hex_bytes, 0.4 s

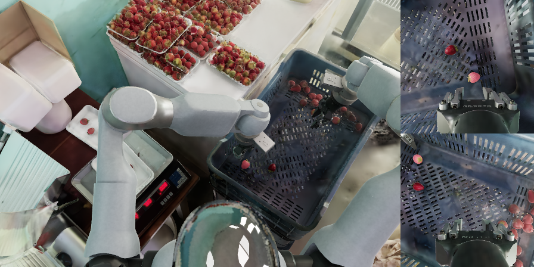R 385 1046 557, -20 98 4, 27 2 96, 43. L 137 1081 441, 6 100 3, -75 7 -66, 43. Camera 1277, -2 90 44, 100 2 0

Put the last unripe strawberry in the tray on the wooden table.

80080080080080080090F87782F9897E482B6B7913
